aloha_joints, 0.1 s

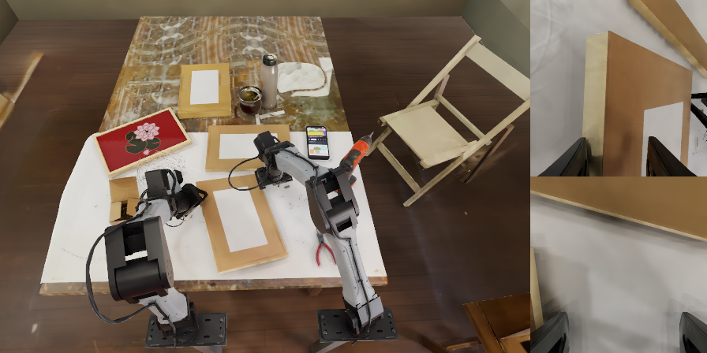R joints 26 136 109 -48 6 9, 469 -20 17, 26 1 -97, 27 -96 6, 69. L joints 13 93 46 -10 33 -27, 374 219 76, 56 -44 -70, 28 -70 66, 37. Camera -128 40 929, 56 -3 -83, -3 -100 2
[0.222, 1.626, 0.811, -0.183, 0.582, -0.474, 0.38, 0.455, 2.377, 1.895, -0.845, 0.099, 0.164, 0.70]

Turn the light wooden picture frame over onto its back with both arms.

[-0.003, 1.511, 0.977, -0.381, 0.513, -0.582, 0.37, 0.477, 2.379, 1.877, -0.838, -0.005, 0.155, 0.71]
